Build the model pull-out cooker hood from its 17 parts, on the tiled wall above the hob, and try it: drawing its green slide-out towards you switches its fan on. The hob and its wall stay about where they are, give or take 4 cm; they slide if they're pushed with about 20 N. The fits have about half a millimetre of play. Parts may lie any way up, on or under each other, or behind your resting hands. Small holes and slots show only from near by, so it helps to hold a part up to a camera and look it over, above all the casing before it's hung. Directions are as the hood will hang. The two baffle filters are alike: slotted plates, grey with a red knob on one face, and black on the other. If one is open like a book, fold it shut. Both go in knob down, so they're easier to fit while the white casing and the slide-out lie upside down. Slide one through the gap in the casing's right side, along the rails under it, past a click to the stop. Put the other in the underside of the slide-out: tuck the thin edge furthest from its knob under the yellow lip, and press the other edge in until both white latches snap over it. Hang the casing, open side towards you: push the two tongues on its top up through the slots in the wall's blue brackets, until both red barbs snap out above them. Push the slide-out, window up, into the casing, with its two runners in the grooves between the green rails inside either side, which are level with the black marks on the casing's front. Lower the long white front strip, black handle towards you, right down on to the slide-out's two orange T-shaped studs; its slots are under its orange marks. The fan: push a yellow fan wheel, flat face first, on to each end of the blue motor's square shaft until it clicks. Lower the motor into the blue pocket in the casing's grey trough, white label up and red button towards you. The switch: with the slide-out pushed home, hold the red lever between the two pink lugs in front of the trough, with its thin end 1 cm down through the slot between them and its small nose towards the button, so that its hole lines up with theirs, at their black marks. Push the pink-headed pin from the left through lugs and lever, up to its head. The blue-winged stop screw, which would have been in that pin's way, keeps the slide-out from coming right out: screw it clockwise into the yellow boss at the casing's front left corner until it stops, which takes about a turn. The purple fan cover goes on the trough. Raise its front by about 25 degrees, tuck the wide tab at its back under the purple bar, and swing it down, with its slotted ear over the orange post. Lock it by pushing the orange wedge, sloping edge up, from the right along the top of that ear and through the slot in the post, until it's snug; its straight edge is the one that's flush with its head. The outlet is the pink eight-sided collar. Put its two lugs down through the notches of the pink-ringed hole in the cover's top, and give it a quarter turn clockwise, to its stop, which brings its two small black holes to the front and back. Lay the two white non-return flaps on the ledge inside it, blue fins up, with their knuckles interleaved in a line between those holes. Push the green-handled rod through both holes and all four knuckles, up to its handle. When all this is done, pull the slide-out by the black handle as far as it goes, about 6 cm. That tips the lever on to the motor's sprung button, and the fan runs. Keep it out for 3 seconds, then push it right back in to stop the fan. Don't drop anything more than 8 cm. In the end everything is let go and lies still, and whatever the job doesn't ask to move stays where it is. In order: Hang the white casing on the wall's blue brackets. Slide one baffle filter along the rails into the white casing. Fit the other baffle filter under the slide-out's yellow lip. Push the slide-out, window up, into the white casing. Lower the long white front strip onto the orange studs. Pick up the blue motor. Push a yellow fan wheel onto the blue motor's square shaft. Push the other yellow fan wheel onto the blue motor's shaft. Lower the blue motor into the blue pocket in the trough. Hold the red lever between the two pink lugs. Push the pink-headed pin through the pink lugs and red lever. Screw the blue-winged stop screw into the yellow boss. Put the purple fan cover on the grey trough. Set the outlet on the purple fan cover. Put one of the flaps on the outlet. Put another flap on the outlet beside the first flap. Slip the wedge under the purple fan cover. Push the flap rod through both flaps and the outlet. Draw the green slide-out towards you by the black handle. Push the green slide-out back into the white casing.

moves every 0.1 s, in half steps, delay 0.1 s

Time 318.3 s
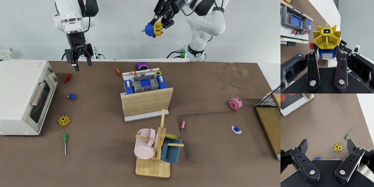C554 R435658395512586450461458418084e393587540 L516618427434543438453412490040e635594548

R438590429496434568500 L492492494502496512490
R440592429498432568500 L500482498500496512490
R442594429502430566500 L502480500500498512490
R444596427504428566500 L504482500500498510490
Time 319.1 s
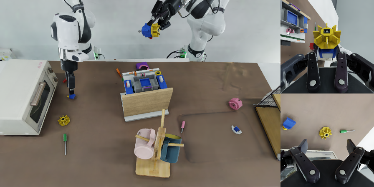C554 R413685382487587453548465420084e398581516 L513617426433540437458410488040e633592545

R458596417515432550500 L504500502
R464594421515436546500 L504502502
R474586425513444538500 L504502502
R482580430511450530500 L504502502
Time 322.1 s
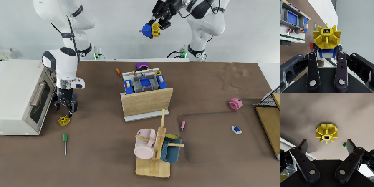C554 R401711365477586455588499453084e399586482 L514617426433539437458410488040e633592546

hold
hold
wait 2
R496514492
R492526486
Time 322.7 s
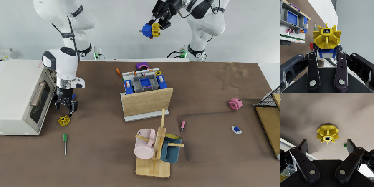C554 R401711366477586455588499453084e399585482 L514617426433539437458410488040e633592546

R492536482
R493546476
R497548470
R499546462
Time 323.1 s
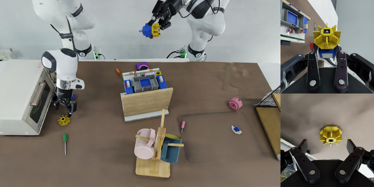C554 R399713366475586456588501452084e399586480 L514617426433539437458410488040e633592546

R503542460
R503540462
R507532466
R509526470
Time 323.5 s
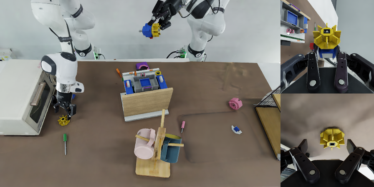C554 R398718364474586456588502452084e399588476 L514617426433539437458410488040e633592546

R509520474
R511516476
R511516478
R511516478
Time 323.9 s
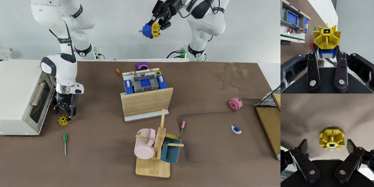C554 R398718364475586456588501452084e399588475 L514617426433539437458410488040e633592546

R506516480
R504514486
R502508492
hold
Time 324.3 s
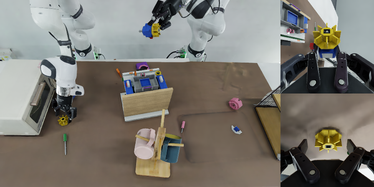C554 R399720361477586456588500453084e399590472 L514617426433539437458410488040e633592546

R500496500
R500492502
R500494504
R500494504
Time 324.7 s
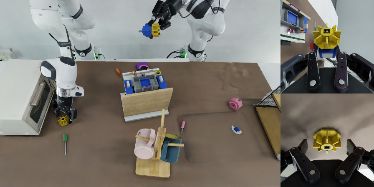C554 R399721360477587456588499453084e399590471 L514617426433539437458410488040e633592546

R500494506
R500494506
R500494506
R500494506
R500496506
R500498506
R500500508
R500500508
